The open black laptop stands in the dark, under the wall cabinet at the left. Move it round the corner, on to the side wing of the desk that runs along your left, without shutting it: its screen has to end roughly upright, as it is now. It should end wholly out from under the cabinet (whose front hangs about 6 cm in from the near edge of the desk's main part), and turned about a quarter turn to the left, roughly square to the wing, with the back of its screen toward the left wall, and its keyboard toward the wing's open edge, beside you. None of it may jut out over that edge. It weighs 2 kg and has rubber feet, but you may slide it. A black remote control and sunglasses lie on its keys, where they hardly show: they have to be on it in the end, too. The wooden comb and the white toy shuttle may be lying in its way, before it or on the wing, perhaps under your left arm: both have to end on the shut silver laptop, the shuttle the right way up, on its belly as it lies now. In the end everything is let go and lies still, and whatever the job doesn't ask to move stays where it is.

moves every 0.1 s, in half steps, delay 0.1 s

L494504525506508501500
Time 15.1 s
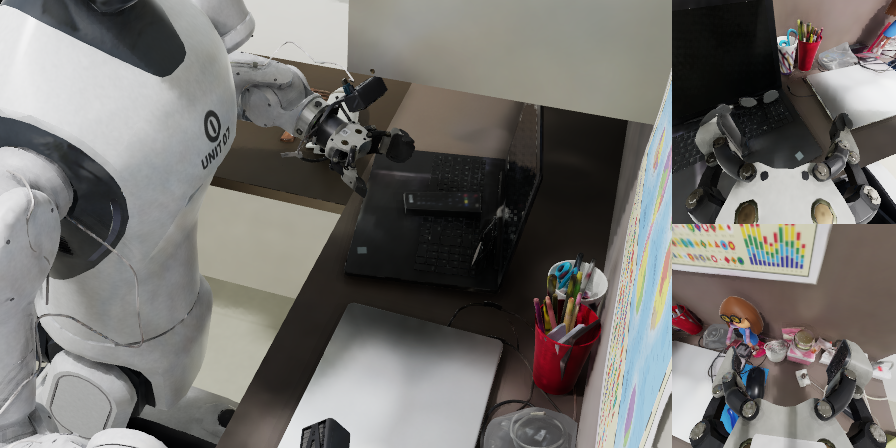C539 R516673342597525493493500400121e406701389 L523700522580526445443501418121e397657555

L488508552515516504500
L480518594527524506500
L474520617533532505500e543428593
L471524638539532504500e551416593
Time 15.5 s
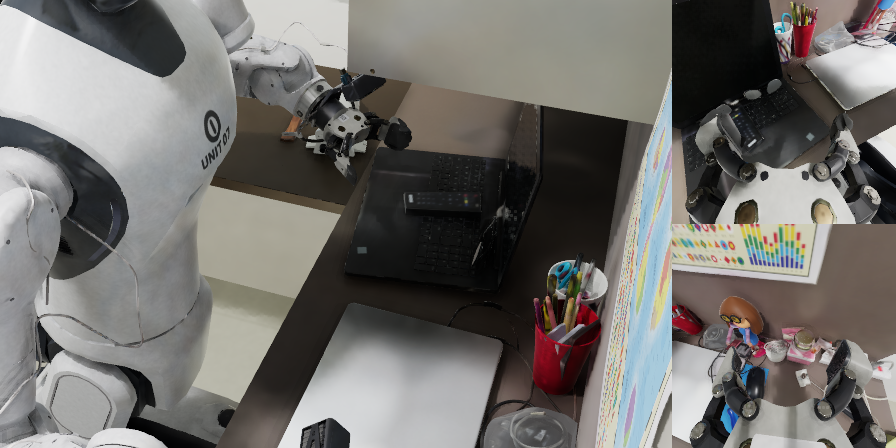C539 R516673342597525493493500400121e406701389 L519702537569536437430512430120e402651564

L467528639541534506500
L467526641543530503500
L471522642544526499500e546434550
L470518636539526502500e551434545
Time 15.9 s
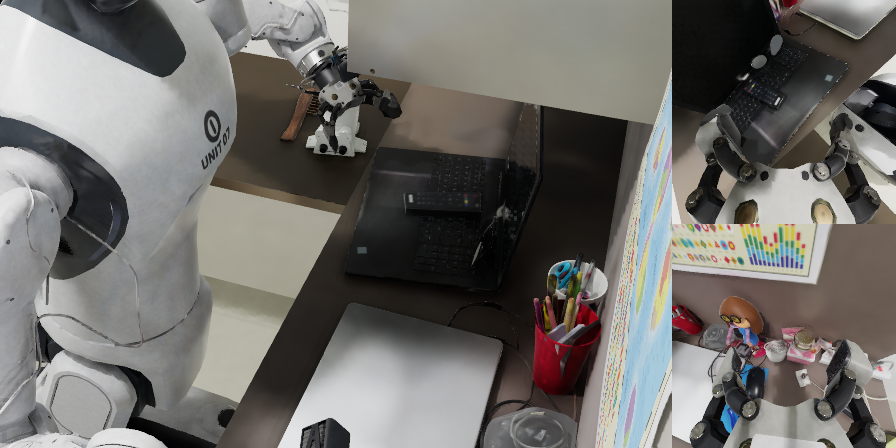C539 R516673342597525493493500400121e406701389 L512707565554556437416530454120e412638578

L468518630535528507500
L471512628532528509500
L471510624528530512500e572472533
L470510622527534516500e582484530
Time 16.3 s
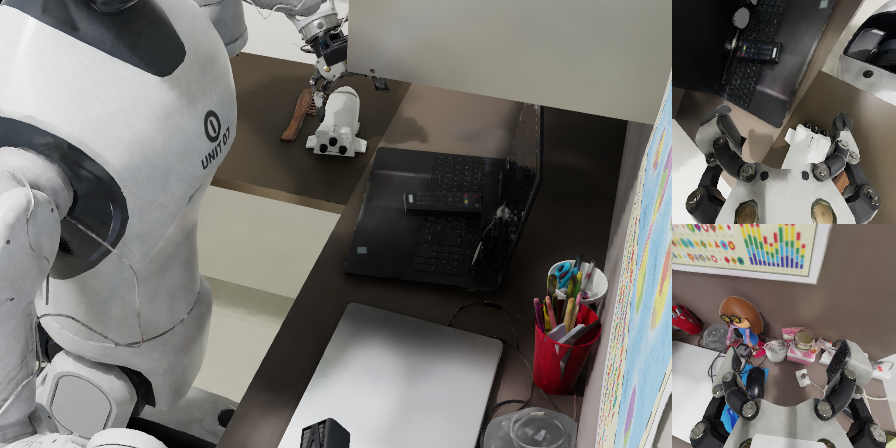C539 R516673342597525493493500400121e406701389 L505710590536573441407531483120e425628586

L474508619527534516500
L481512602524530512500
L479520586520526511500
L483528557513518508500e544526507
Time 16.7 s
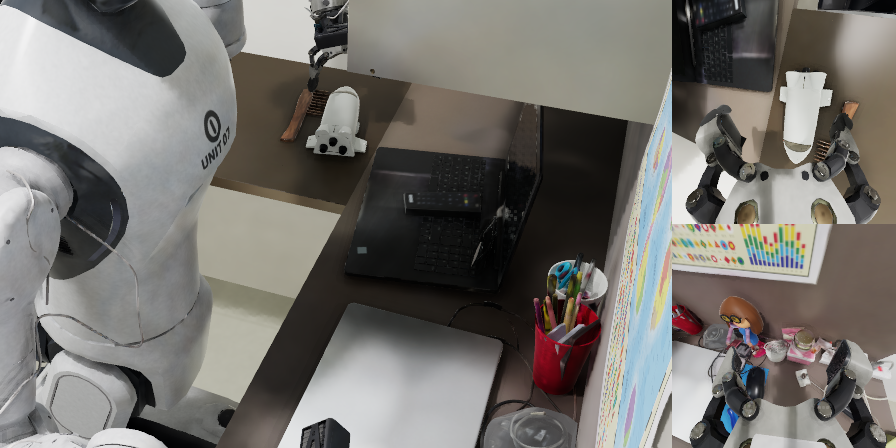C539 R516673342597525493493500400121e406701389 L500713610516584448403524510120e440626590

L489530536509510507500e525534502
L506516511
L506504501
hold
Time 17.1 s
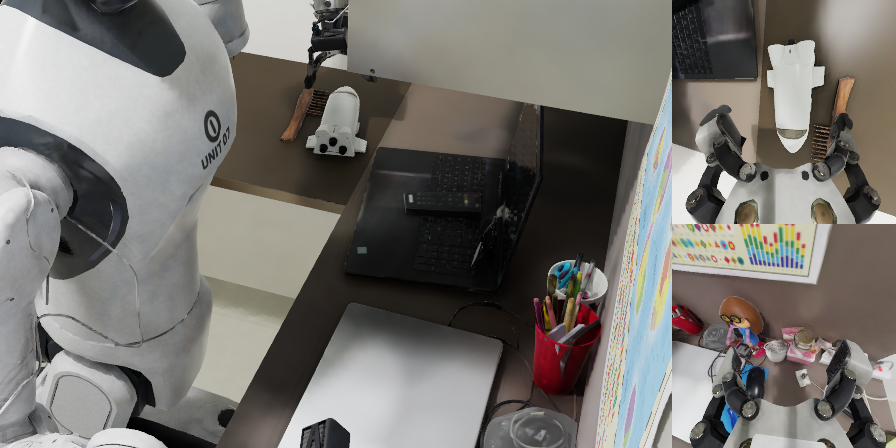C539 R516673342597525493493500400121e406701389 L499716615511587451403521515120e445630591

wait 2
L496514499
L489526496500498500500
L491530495
L495528495
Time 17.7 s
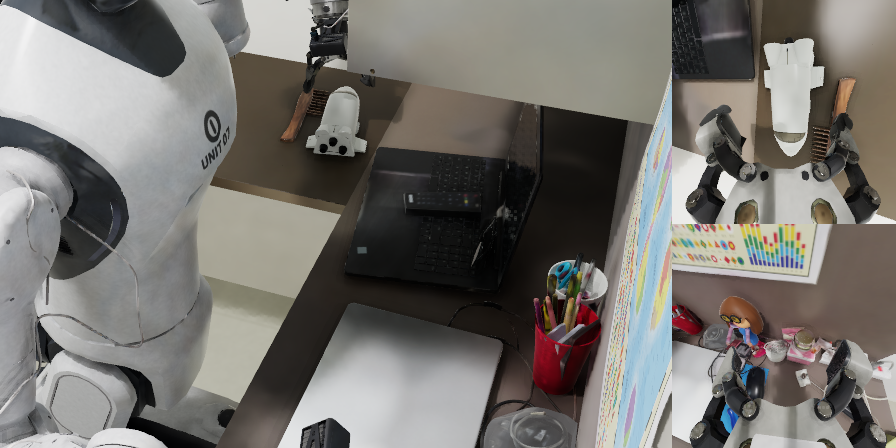C539 R516673342597525493493500400121e406701389 L497720614511587451403521514120e444631591

L499524494
L501520496
L503518495
L503518495
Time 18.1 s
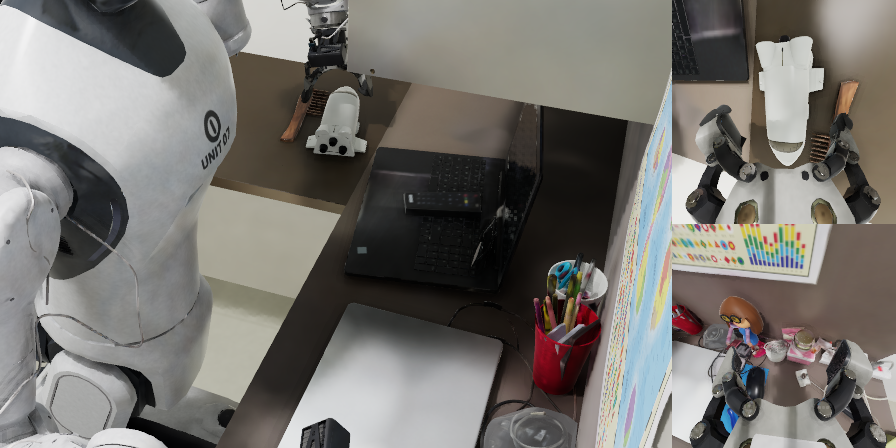C539 R516673342597525493493500400121e406701389 L497725613511587451403521514120e445633590

L503518495
L503518495
L503520495
L503520495
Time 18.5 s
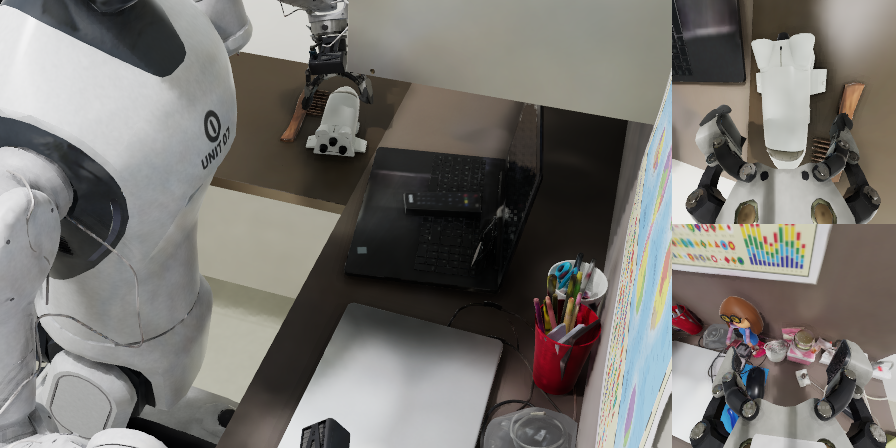C539 R516673342597525493493500400121e406701389 L497729612511587451403521514120e446635590

L503520495
L503522493
L503514495
L504504499e510494502
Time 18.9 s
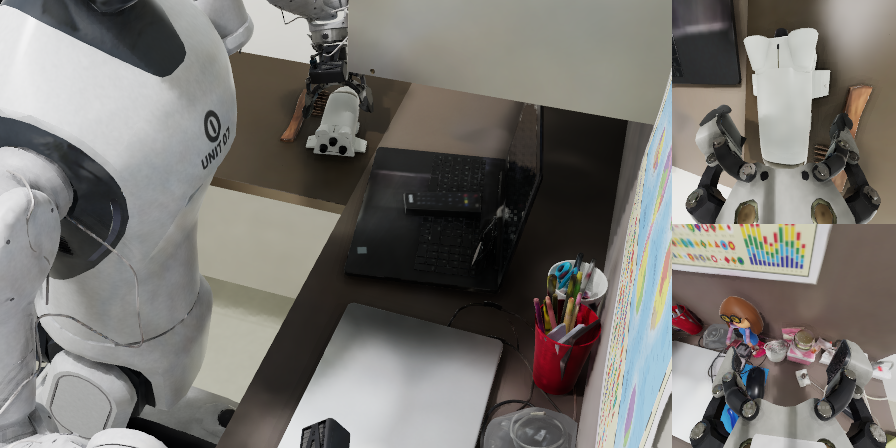C539 R516673342597525493493500400121e406701389 L497732611511586451403521514120e447636590

Le510492502
L494502503
L496502503
hold
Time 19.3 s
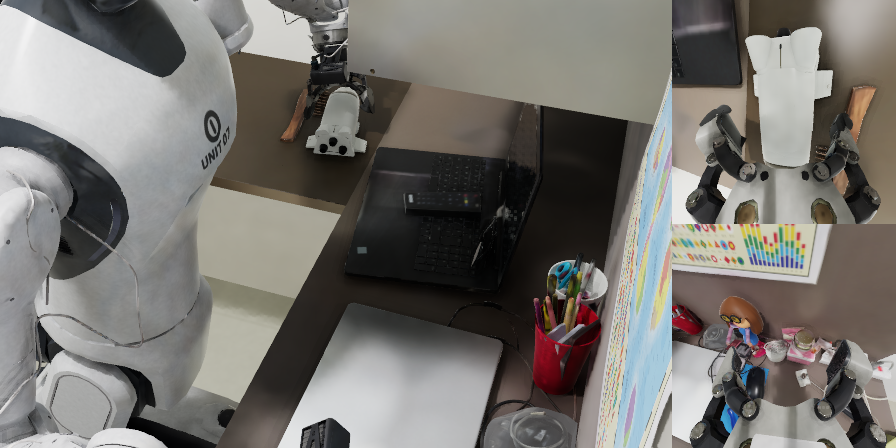C539 R516673342597525493493500400121e406701389 L498732611512586451403521514120e447636590

hold
hold
hold
L500500500500500500460
L500500500500500500460
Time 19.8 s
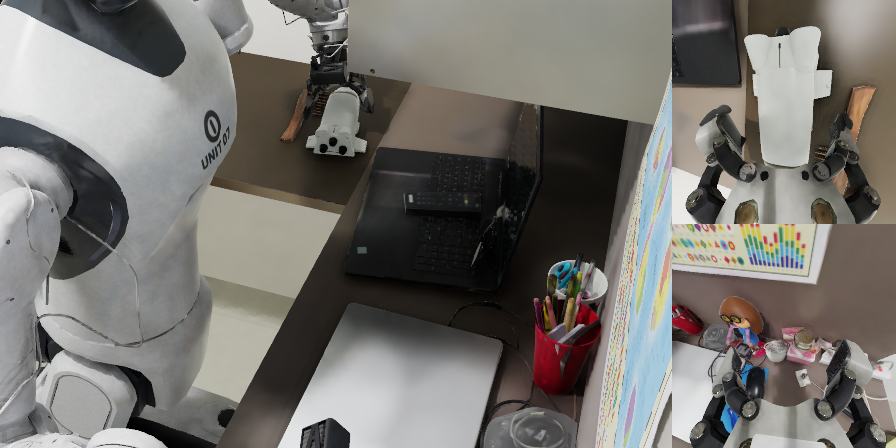C539 R516673342597525493493500400121e406701389 L498732611512586451403521514108e447636590

L500500500500500500460
L500500500500500500460
L500500500500500500460
L500500500500500500460
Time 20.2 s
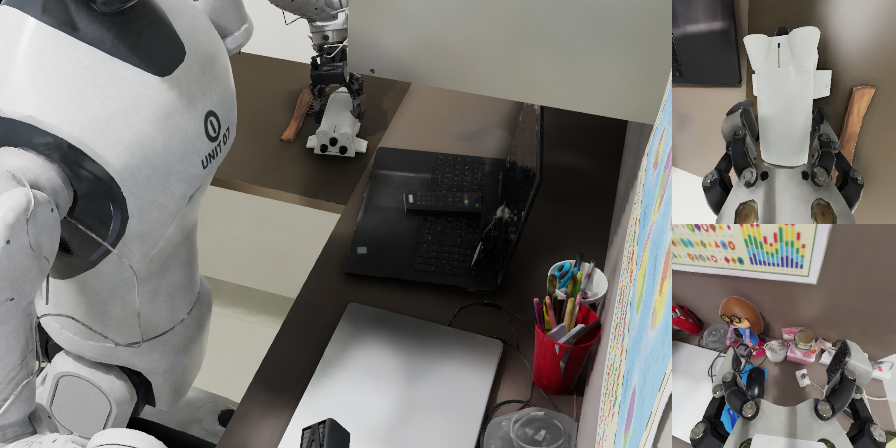C539 R516673342597525493493500400121e406701389 L498732611512586451403521514074e447636590

L500500500500500500460
L500500500500500500460
L501478494
L502456490498502498490
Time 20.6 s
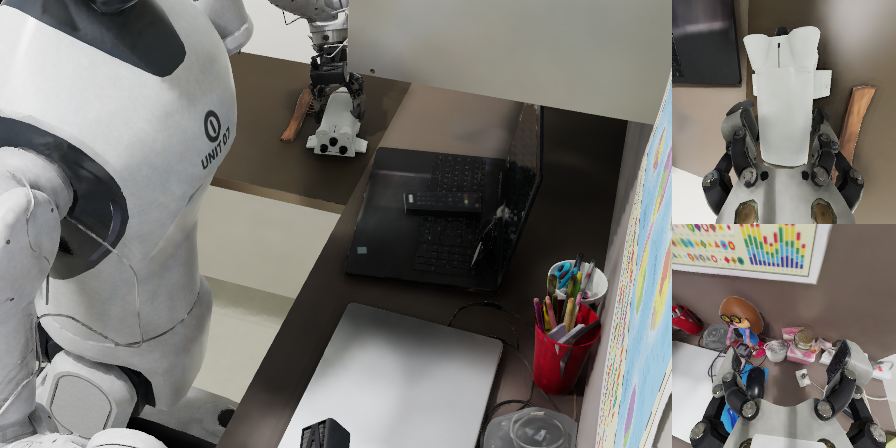C539 R516673342597525493493500400121e406701389 L498731611511587451403520514074e446634590

L514440461495504497490
L521434438495506497490
L532440408495512495490
L536452393495514493490e452506491
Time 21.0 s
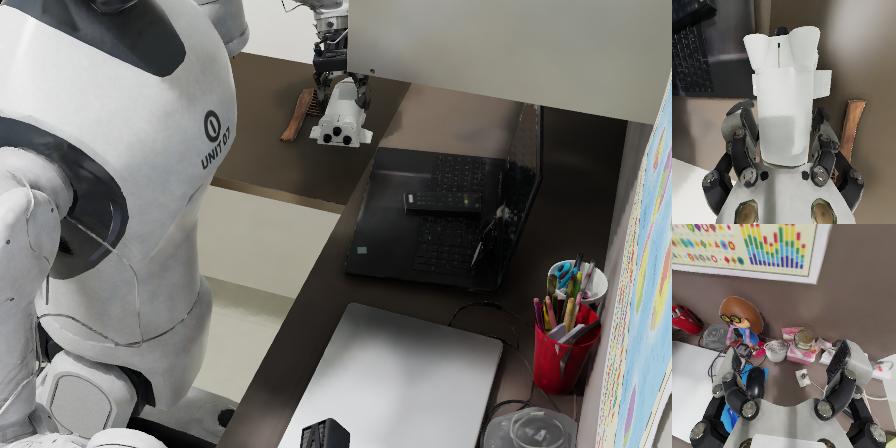C539 R516673342597525493493500400121e406701389 L502720600511585449404523517074e440630590

L541462382493514493490e460524490
L548468379490512489490
L546476376490512489490
L538480377490512489490
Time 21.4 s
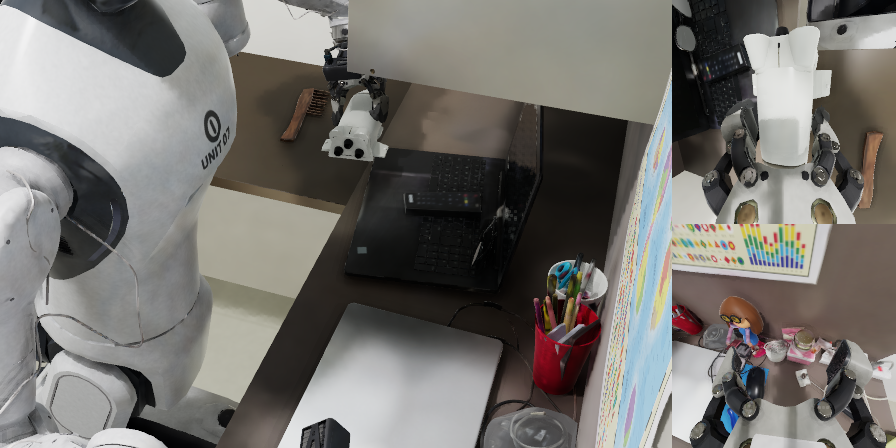C539 R516673342597525493493500400121e406701389 L510714577510582444407528524074e434633588

L533486375490512489490
L531488374490510487490
L527492372490508487490
L525494371490508487490
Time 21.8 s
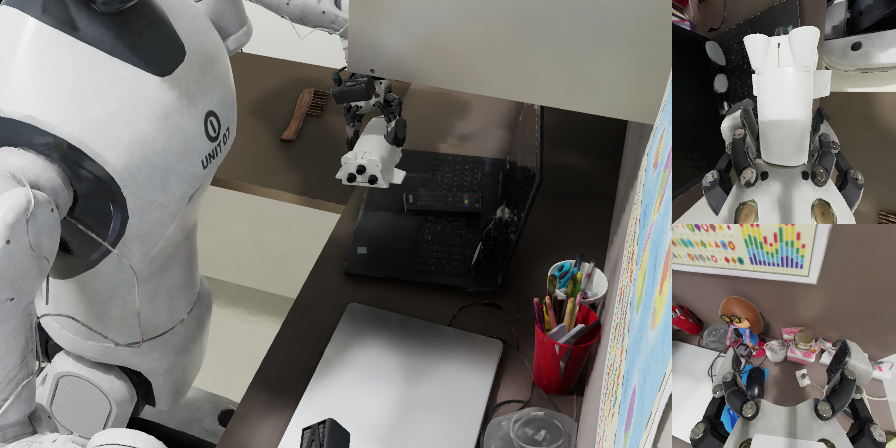C539 R516673342597525493493500400121e406701389 L516713552512579439411536528074e433638588

L522496369490508485490e514516500
L522496369488506486490e523508505
L513502373492506489490
L515502372492506489490
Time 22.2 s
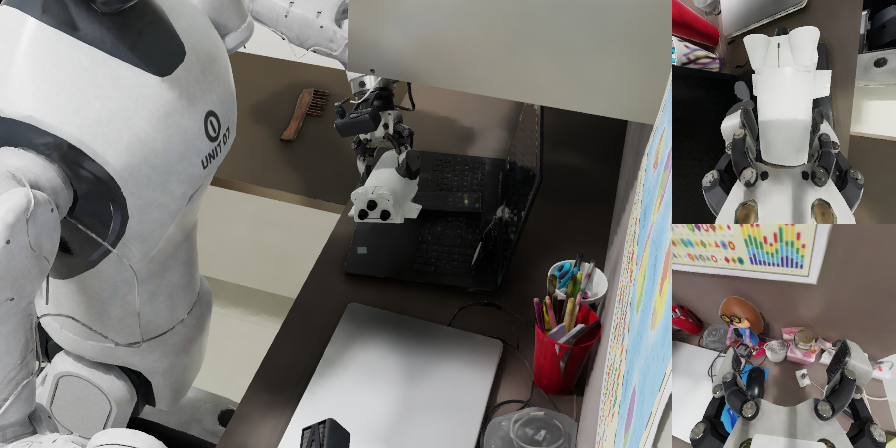C539 R516673342597525493493500400121e406701389 L520714527518574435415545528074e437643588

L516496368493504493490e553518504
L516496370495502495490e572504509
L510498381499502496490
L511498387500500500490
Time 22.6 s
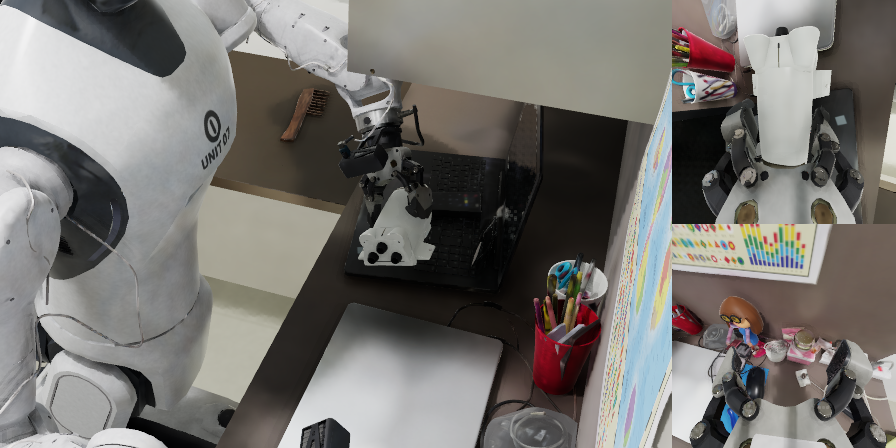C539 R516673342597525493493500400121e406701389 L524715503521572434417548527074e449646588

L511494399500500500490e595494499
L511492415502500500490e594486496
L508494432502500502490
L508492436502498502490
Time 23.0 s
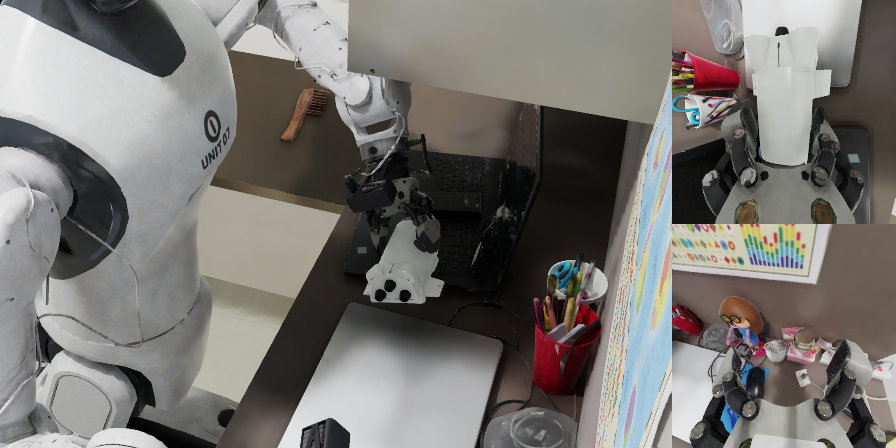C539 R516673342597525493493500400121e406701389 L526716487520574436415546526074e464649586

L510490432503496504490
L510488422501496504490
L513486413501494506490
L515486411501492508490e556576431
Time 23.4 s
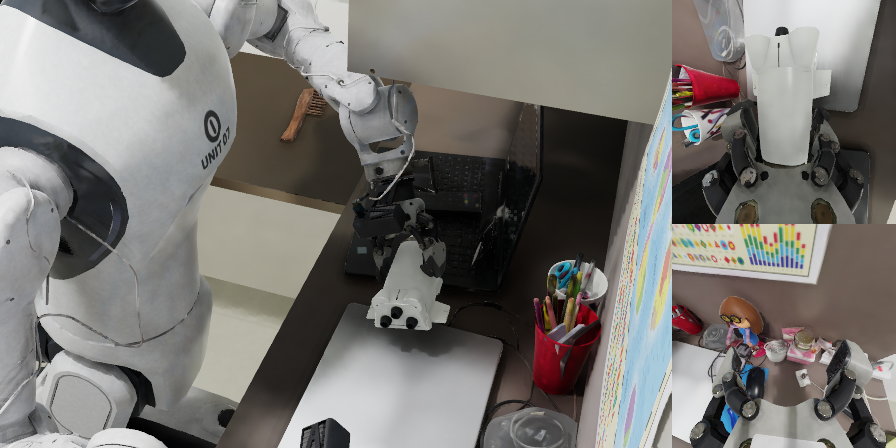C539 R516673342597525493493500400121e406701389 L527717474520578441411540523074e472662577

L515486401504492510490e568570415
L517490398505492509490
L517498384504490512490
L518506378506488515490
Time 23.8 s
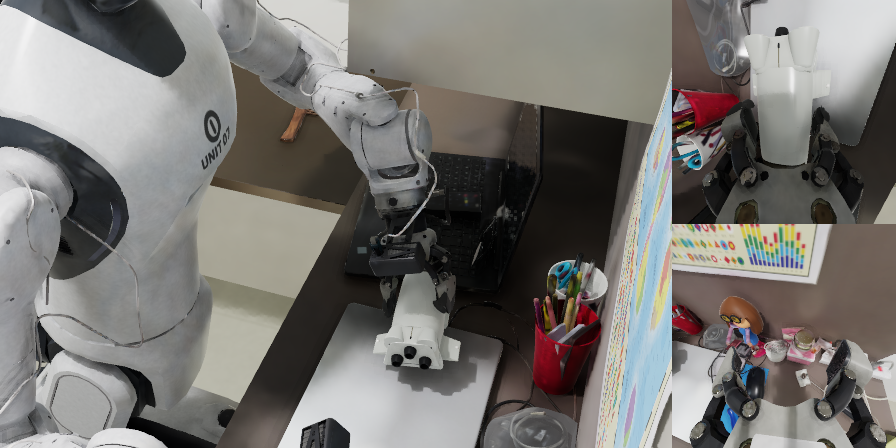C539 R516673342597525493493500400121e406701389 L530717455517583447406530517074e483676559

L512516393506492513490
L513522413504494510490
L510530448503496506490e525504452
L505528467500498502490e516498475
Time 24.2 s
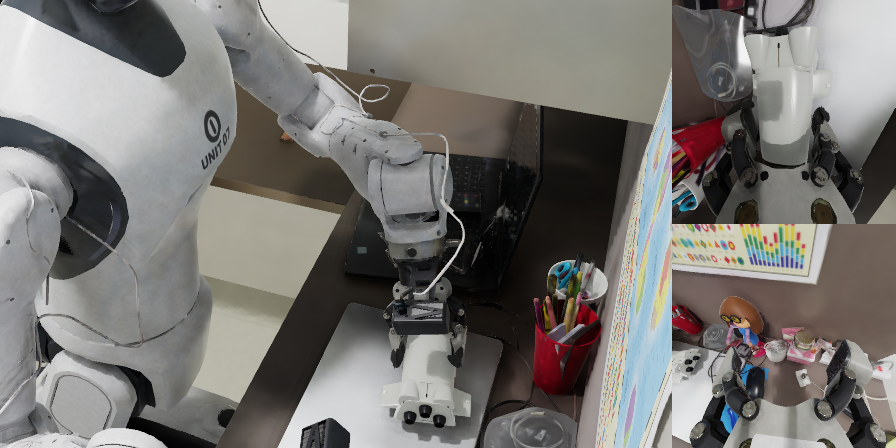C539 R516673342597525493493500400121e406701389 L531723439512586451403521513074e491683541

L506522485
L502514490
L501504492
L499502496
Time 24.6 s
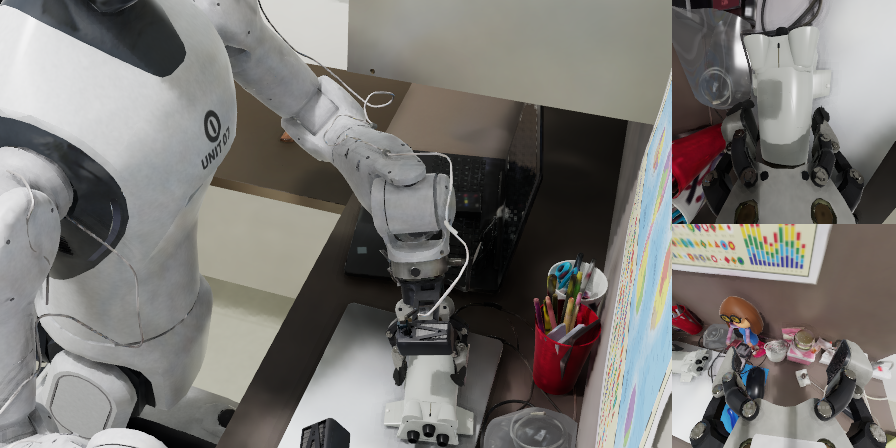C539 R516673342597525493493500400121e406701389 L532727437513586451403522512074e492683539

hold
hold
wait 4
L497502496500500502533
L497502496500500502533
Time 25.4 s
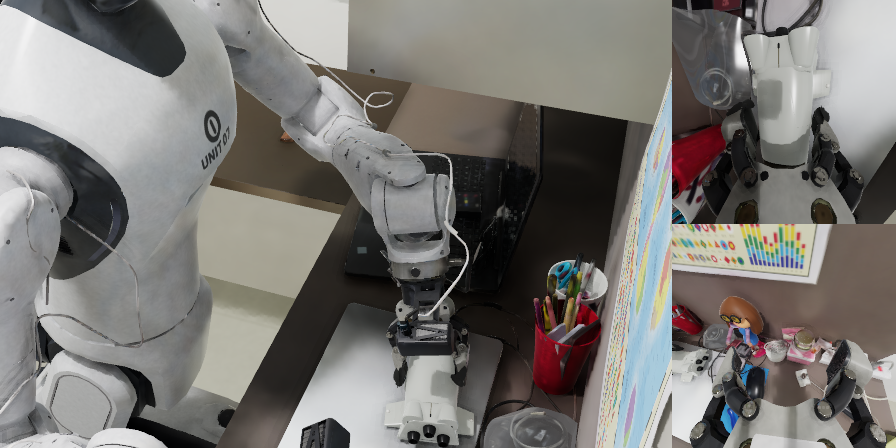C539 R516673342597525493493500400121e406701389 L532727437513586451403521512078e492683539

L500500498500500500528
L500496498498500500509
L500496498
hold
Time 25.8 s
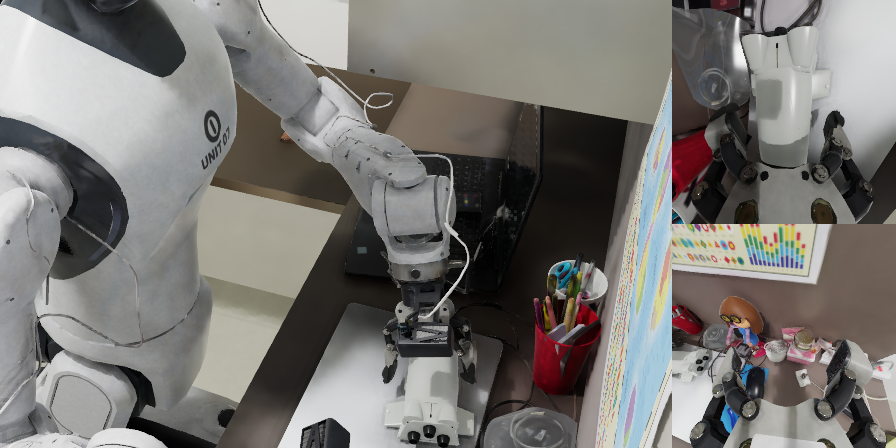C539 R516673342597525493493500400121e406701389 L532727437512586451403521512105e492683539

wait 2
L497472509
L497446517500496500500
L503432530495482497500
L500430540490472498500
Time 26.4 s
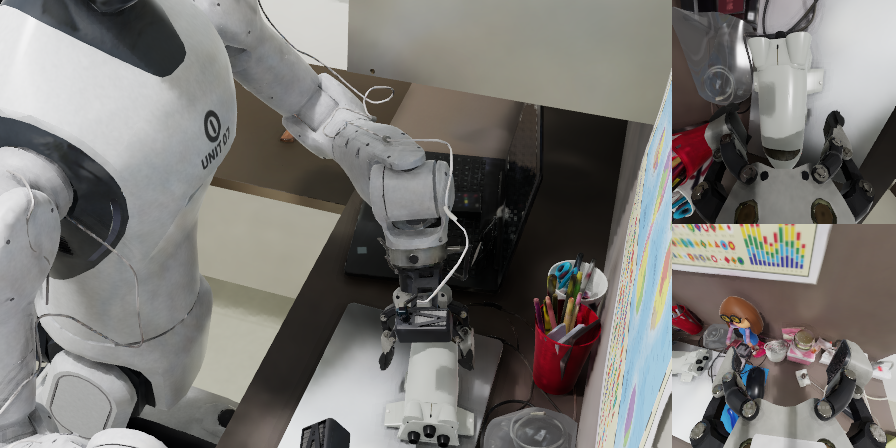C539 R516673342597525493493500400121e406701389 L532718440515586450402521507105e491682542

L493454550488462498500e476486564
L496472551486454498500e466488566
L492492556488454498500
L490502556487452496500
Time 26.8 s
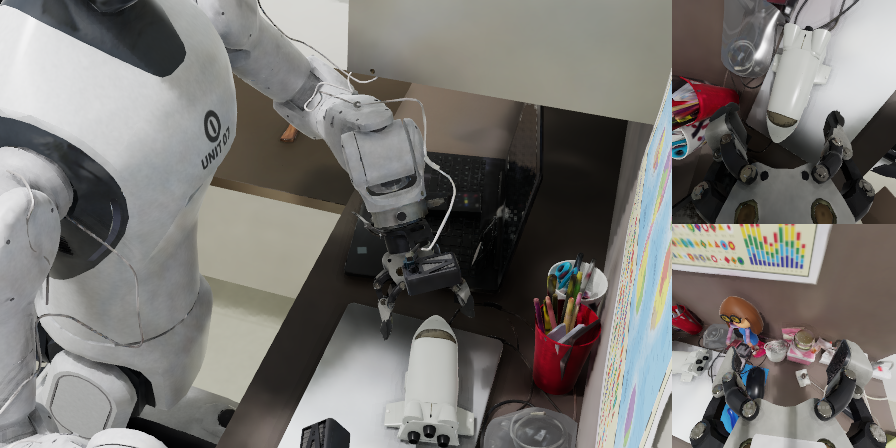C539 R516673342597525493493500400121e406701389 L532711450533580450406522473105e484680553

L488512569492452499500
L486518579494452503500
L488520593497450505500
L485524597499450506500
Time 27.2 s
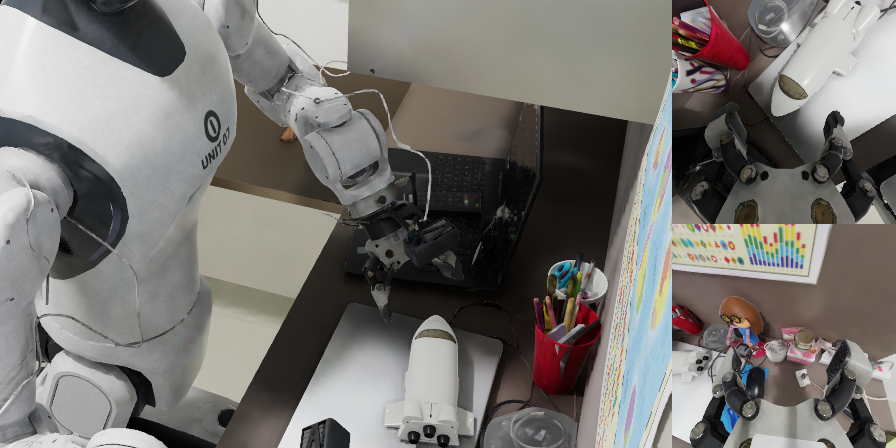C539 R516673342597525493493500400121e406701389 L530713466549577461422519440105e472679563

L486526607499450508500e448468555
L485528614500450510500e450460554
L486528622502452512500
L485530624500452514500
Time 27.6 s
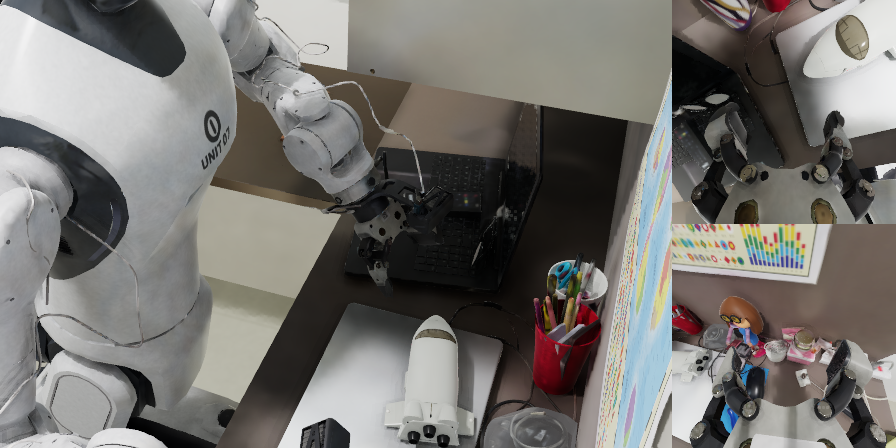C539 R516673342597525493493500400121e406701389 L528718489555581479448514416105e461672573

L486532630498450514491
L484532634498450514491
L481532639498452514487e394476508
L481528637498452512491e383492490
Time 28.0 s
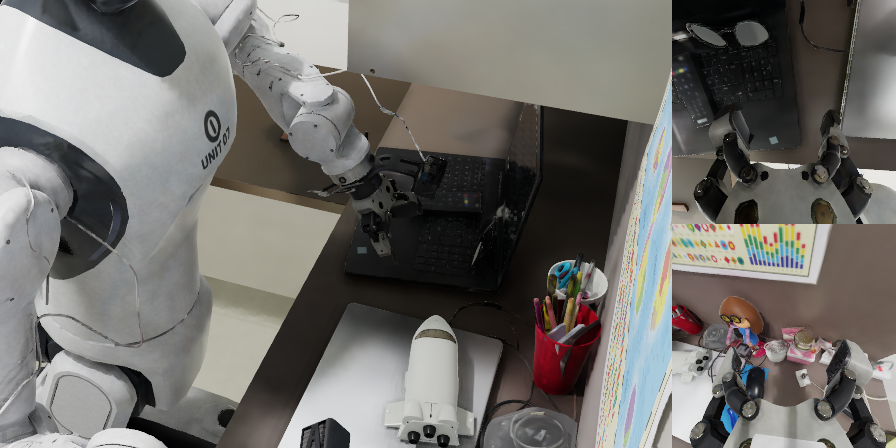C539 R516673342597525493493500400121e406701389 L525724514551586495478508403095e445665579

L473528640496446513488
L469524640493446509492
L463520639495446507489
L457516640495446505492
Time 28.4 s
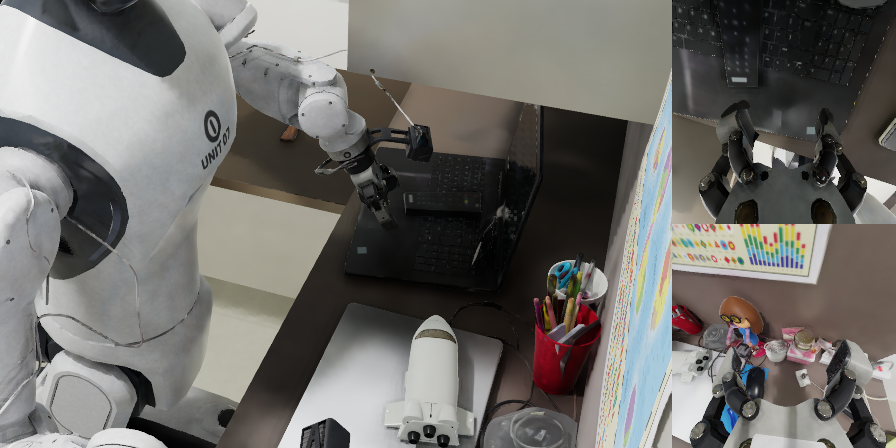C539 R516673342597525493493500400121e406701389 L519729541544589508514502401081e424663573

L452510635496446503488e408500439
L446506634498446500492e419504434
L439502627497446496489
L435498627499446496492
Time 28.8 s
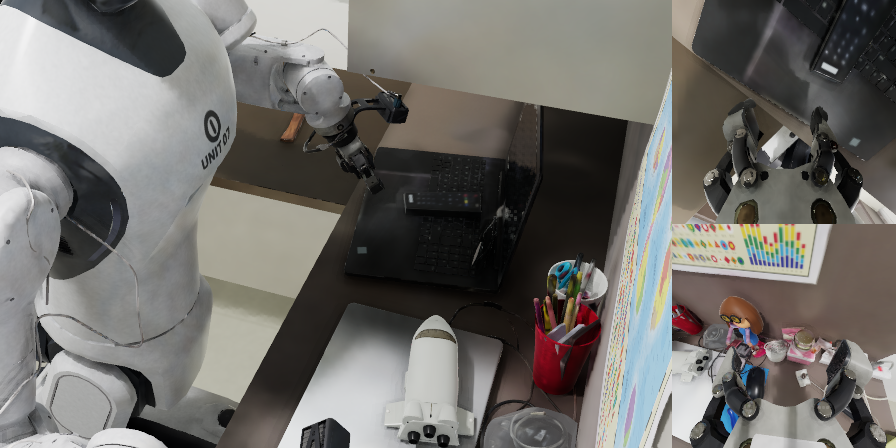C539 R516673342597525493493500400121e406701389 L509730567539590521550499413067e408663562

L426494623501446496488
L424488621505446493492
L417486616507448495489
L416486614507448495492
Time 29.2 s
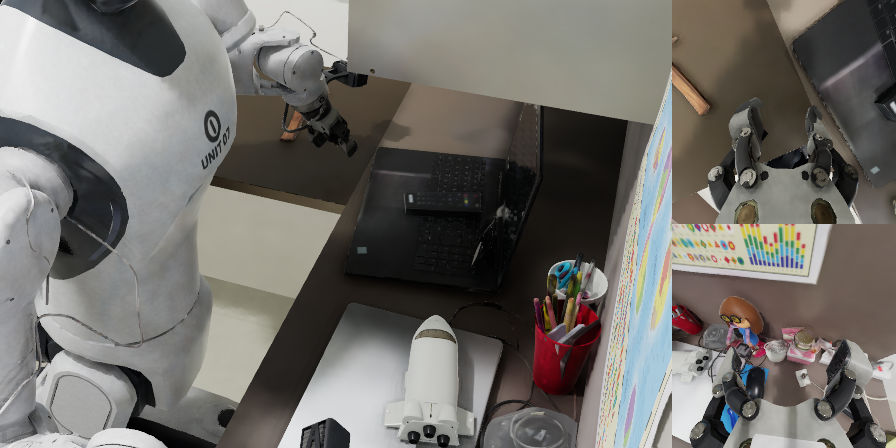C539 R516673342597525493493500400121e406701389 L494728591532587536578498437054e399663550

L420488610507448495494e490524449
L423492605509450495500e501534455
L436498587507458495500
L445504575505464495500
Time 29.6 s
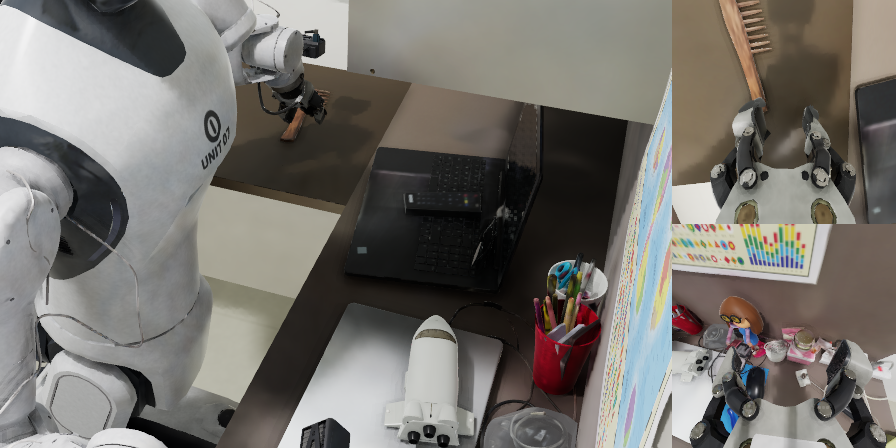C539 R516673342597525493493500400121e406701389 L479726612520584551594498467048e397667543

L463512550504474497500
L475518532502482500500
L490514514500492500500e514526484
L497506507e510520484
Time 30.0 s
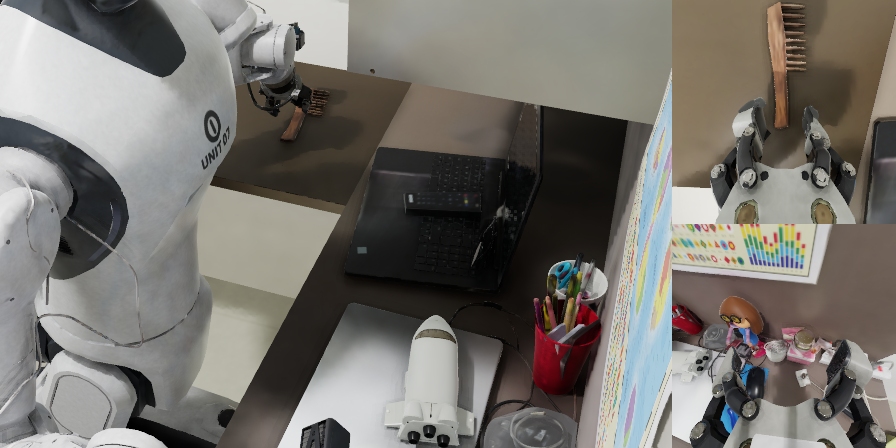C539 R516673342597525493493500400121e406701389 L473728620514582555598498479048e399670541

L502504498
hold
hold
L501504504
L500504510
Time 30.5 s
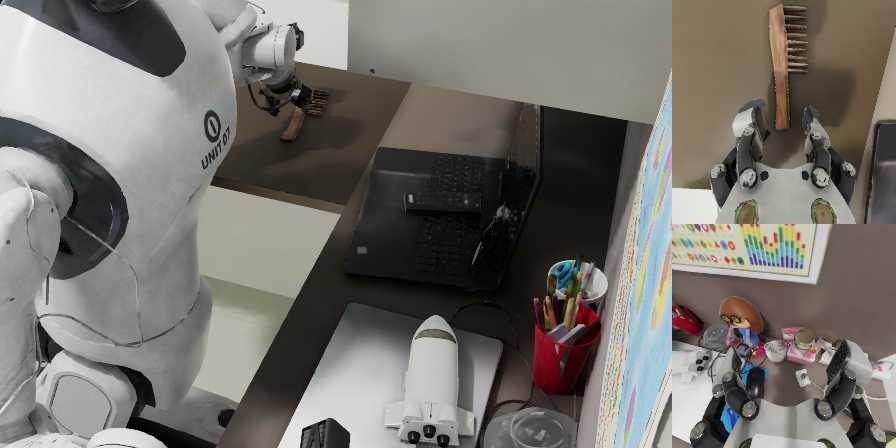C539 R516673342597525493493500400121e406701389 L473728620514583554598497480048e400672540

L502502512
L504502514e514516500
L506502513500500502500e518520497
L504504512
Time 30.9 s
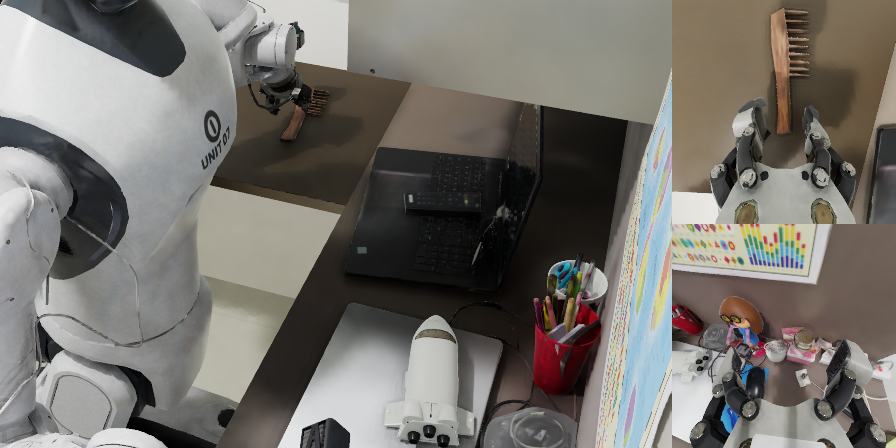C539 R516673342597525493493500400121e406701389 L473729622513583554598498480048e402673541

L506504511
L504504512
L504502514502500502500
L504502514
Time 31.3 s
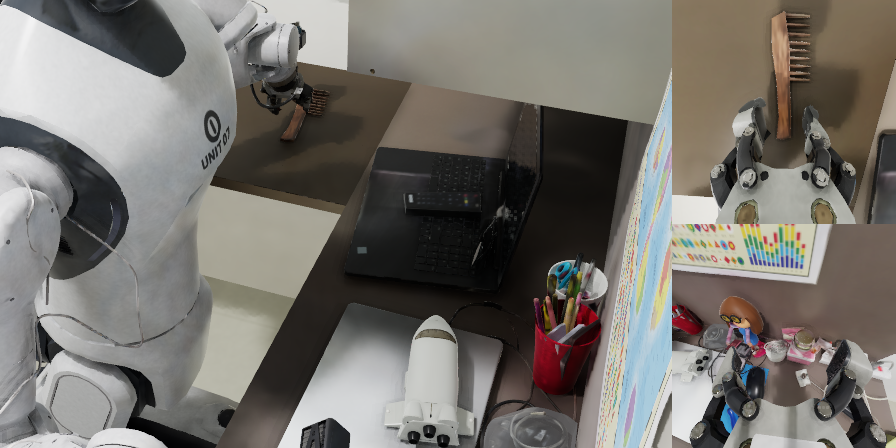C539 R516673342597525493493500400121e406701389 L474730624512583555598499480048e404675541

L504506512e516516498
L503510508e517520493
L503512506
L501510508
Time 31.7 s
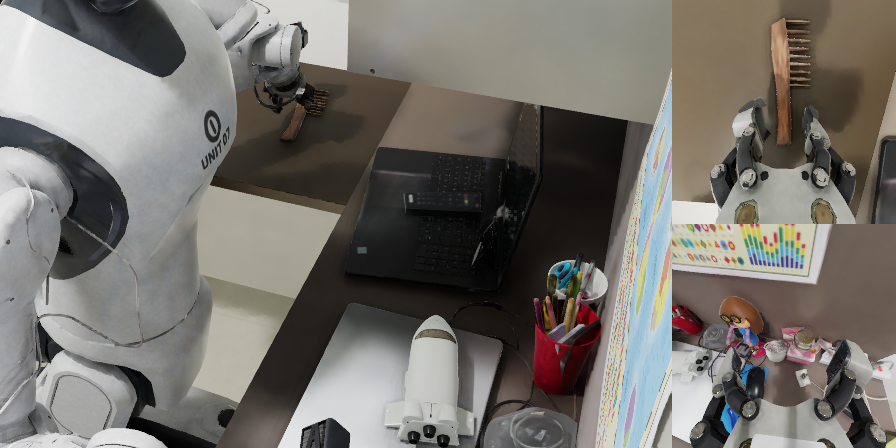C539 R516673342597525493493500400121e406701389 L474731626512583555598499480048e406677541

L501508508
L503508508
L503510506
L505512503
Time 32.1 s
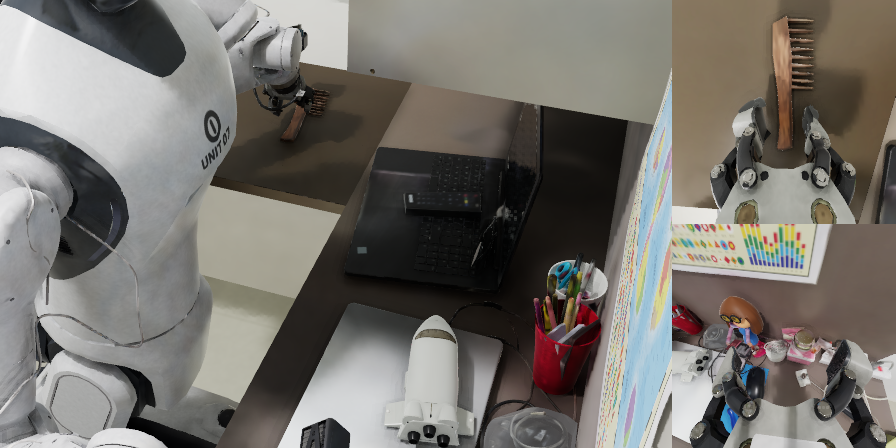C539 R516673342597525493493500400121e406701389 L474733628512583555598499480048e407678541

L505512503
L505512503
L505512503e514512496
L507514503e514512496
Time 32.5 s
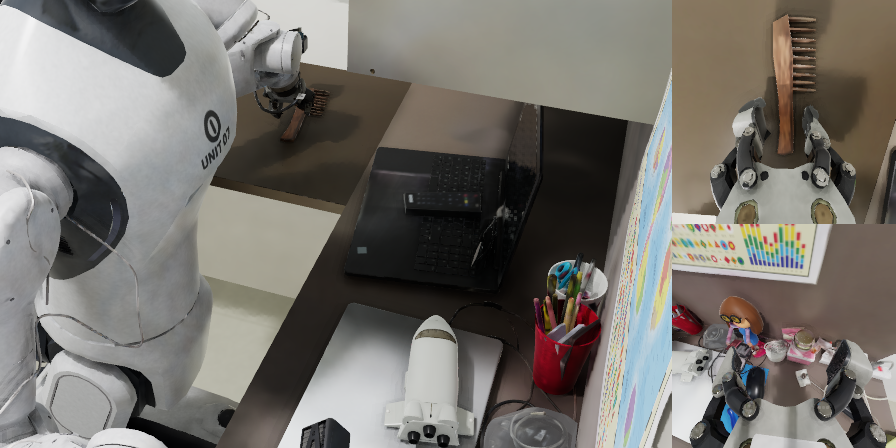C539 R516673342597525493493500400121e406701389 L475735628512582555598500479048e408679541

L502514502
L501512504
L503512504
L502512502
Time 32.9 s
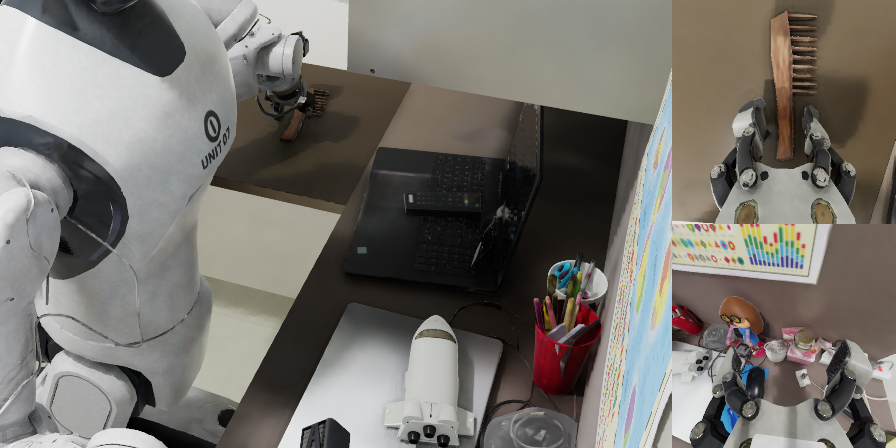C539 R516673342597525493493500400121e406701389 L474738629512583555598499480048e409680540

L504508499
L504508499
L502508500
L502508498
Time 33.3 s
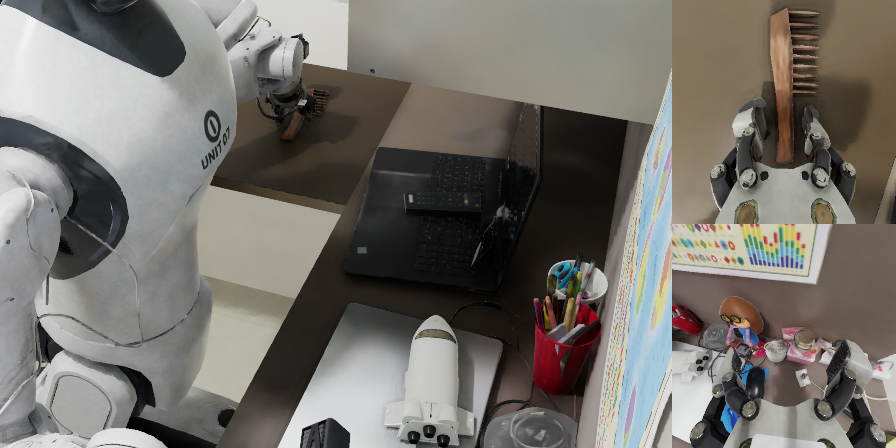C539 R516673342597525493493500400121e406701389 L475739629512583555598499480048e410681540

L502508498
L502510498
L502510498
L502512498
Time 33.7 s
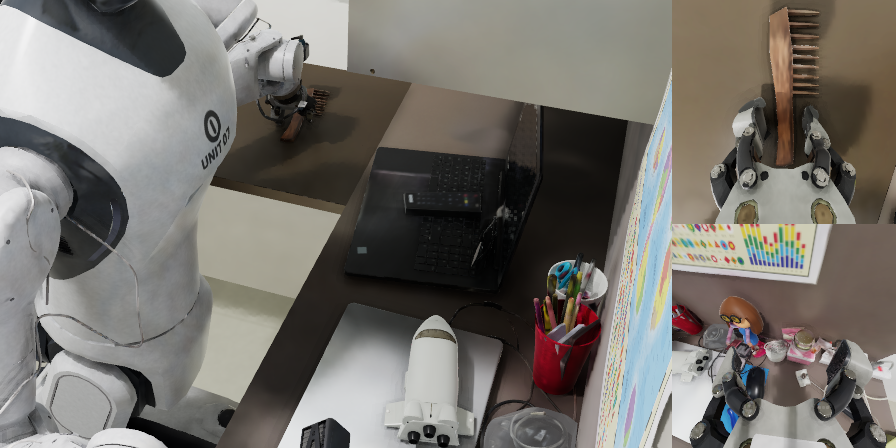C539 R516673342597525493493500400121e406701389 L475739630512582556598499480048e410681540

L500500500
L500500500500500500500
hold
hold
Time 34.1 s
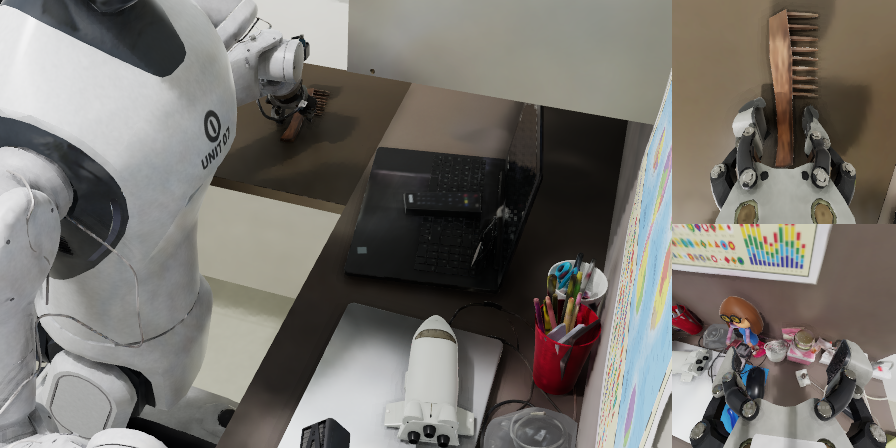C539 R516673342597525493493500400121e406701389 L475739630512582556598499480048e410681540

L500500498500500500460
L500500498500500500460
L502500498500500500465
L502500500500500500474
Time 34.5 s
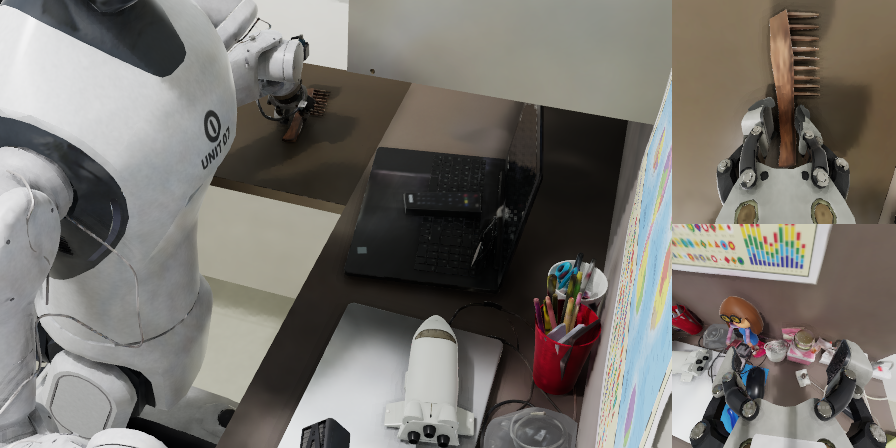C539 R516673342597525493493500400121e406701389 L475739630512582556598499480026e410681540

L500500500500500500474
L500500500500500500474
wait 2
L503478491498504502490
L505458481496508503490
L522442462500522502490
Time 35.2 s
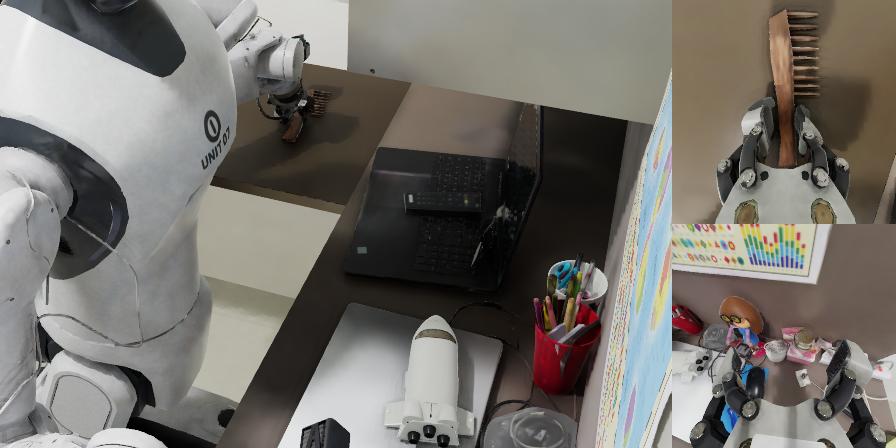C539 R516673342597525493493500400121e406701389 L476736627513583554597500477026e408679540

L534438442502536500490
L540454419500546498490
L541468413502548500490
L545480408502550500490
